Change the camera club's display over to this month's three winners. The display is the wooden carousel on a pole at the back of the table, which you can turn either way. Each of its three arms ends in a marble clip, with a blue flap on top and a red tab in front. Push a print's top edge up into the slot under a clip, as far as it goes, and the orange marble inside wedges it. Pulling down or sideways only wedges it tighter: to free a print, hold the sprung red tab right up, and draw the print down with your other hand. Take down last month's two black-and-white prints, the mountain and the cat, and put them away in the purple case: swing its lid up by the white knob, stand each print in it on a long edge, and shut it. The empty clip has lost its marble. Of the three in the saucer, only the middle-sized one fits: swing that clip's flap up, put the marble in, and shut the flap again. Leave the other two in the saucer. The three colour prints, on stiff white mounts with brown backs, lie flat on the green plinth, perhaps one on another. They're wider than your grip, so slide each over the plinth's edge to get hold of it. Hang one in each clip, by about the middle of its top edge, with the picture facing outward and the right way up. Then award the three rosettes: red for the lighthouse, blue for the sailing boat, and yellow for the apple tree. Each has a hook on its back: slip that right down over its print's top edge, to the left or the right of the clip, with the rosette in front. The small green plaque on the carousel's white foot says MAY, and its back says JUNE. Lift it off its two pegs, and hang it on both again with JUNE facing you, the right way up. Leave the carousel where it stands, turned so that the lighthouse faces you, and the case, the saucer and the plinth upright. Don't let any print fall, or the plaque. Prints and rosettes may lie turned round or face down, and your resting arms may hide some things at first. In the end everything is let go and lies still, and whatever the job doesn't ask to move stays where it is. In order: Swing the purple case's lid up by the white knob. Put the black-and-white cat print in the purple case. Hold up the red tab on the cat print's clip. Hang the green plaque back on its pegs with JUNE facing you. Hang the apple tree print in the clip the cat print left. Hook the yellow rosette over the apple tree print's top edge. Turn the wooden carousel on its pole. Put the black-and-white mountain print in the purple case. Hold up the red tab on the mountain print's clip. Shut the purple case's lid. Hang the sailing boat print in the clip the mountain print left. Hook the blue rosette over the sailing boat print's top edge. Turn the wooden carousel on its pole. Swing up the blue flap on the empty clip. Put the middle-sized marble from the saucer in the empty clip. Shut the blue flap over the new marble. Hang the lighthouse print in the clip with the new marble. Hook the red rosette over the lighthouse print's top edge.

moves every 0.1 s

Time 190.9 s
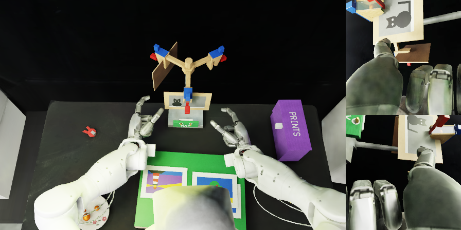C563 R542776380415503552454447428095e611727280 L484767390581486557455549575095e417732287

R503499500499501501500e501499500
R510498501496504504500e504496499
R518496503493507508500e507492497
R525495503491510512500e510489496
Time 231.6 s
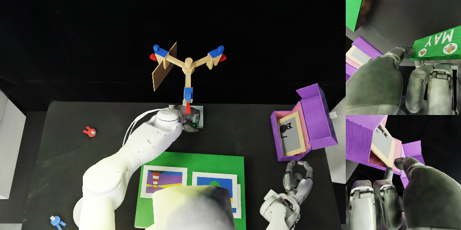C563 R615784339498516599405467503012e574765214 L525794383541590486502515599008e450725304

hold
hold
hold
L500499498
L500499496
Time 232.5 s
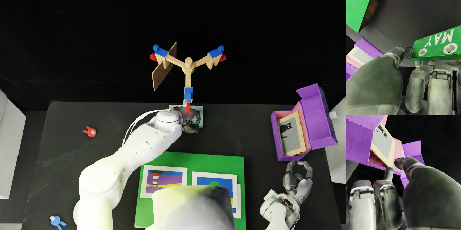C563 R615784339498516599405467503012e574765214 L525793381541590485503516599008e448725303

L499499497
L499500497
L499500497
L499500497499499500494
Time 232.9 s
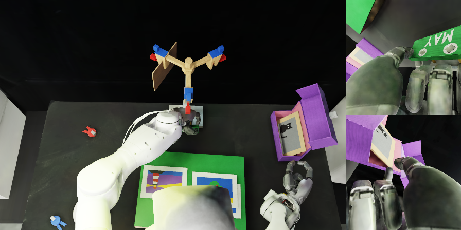C563 R615784339498516599405467503012e574765214 L525793379541590484502516599008e446725303

L499499497
L500499497
L499500497
L499500497
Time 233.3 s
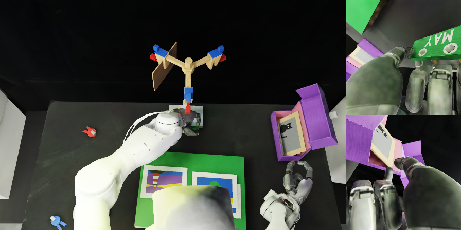C563 R615784339498516599405467503012e574765214 L525792378541590484502517599008e445725303

L499500498
hold
hold
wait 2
L497496498501503499494e495497500
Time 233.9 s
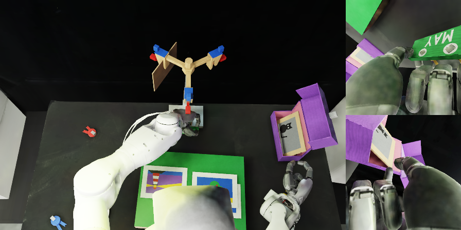C563 R615784339498516599405467503012e574765214 L525792377542590484503517599008e442724303

L492486492506510497494e479490499
L484476482510518495494e462481496
L478474467510524494494e452476491
L474477455508524494494e451475486
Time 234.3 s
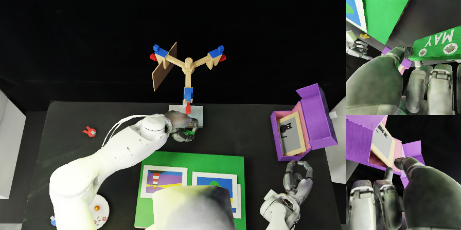C563 R615784339498516599405467503012e574765214 L518782366544588482533502594008e428717301

L476482453506520495494e458479484
L484489468503513497494e474487488
L493496488501505499494e491495495
L498499498
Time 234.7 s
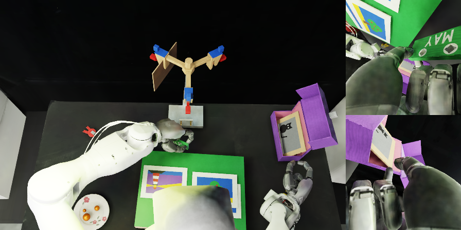C563 R615784339498516599405467503012e574765214 L513778355545587479547497588008e418712297

hold
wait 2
L502497499502502500494e500497501
L505486498510508501494e499489502
L509473496519515502494e498478503
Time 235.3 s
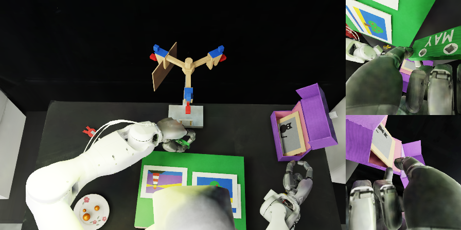C563 R615784339498516599405467503012e574765214 L514774354542590485555488583008e418708297

L510464491525521502494e497468503
L510459482530527503494e496461500
L507459473532532505494e496456497
L501464465531535506494e496454493
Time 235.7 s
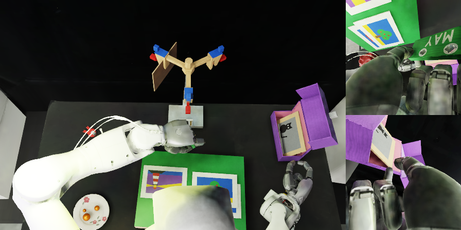C563 R615784339498516599405467503012e574765214 L518758344536593510584463539008e416691296

L494471459529536508494e495455488
L486480457526535509494e495459485
L481487459521532509494e495464483
L480492465516527508494e496471484
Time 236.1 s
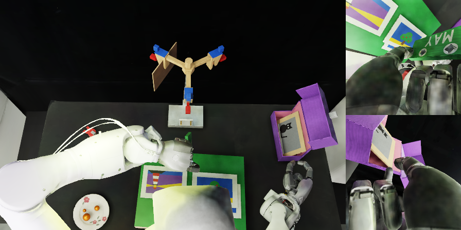C563 R615784339498516599405467503012e574765214 L511750326534590526593471479008e414675290

L483495474512521507494e497479487
L489498485507512504494e498488492
L495499495502504501494e499496497
hold
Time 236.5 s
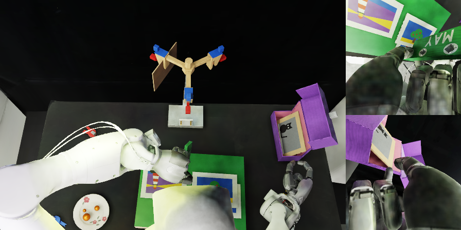C563 R615784339498516599405467503012e574766214 L507749320533590529590479462008e413670287

hold
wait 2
R496497505501498499500e502501503
R482487521504491497500e506502510
R463474539507483495500e511504521
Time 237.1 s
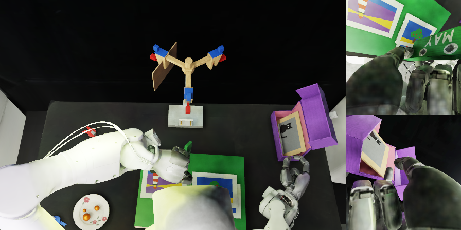C563 R609780345488512599405471492012e576766218 L507749320533590529590478462008e413670287

R445462550509476492500e517504530
R429452554511470489500e522502538
R417445551513465486500e525498545
R410443541514462483500e528493550
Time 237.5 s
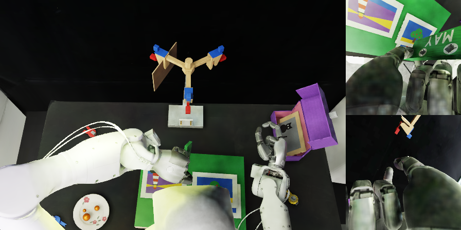C563 R576759368444502583417493444012e586766235 L507749320533590529590478463008e413670287

R409447527514460481500e530487552
R414455512513460478500e531480552
R425466499511461476500e531473550
R442478489508463475500e530468546
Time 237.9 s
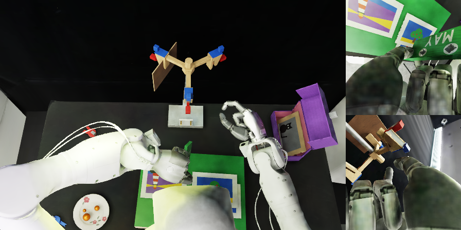C563 R540741371409517537468527409012e599756256 L507749320533590529590478463008e413670287

R462489483505467475500e529464539
R481496481502472476500e527461532
R498501482499476478500e525461525
R510502484497481481500e521463519
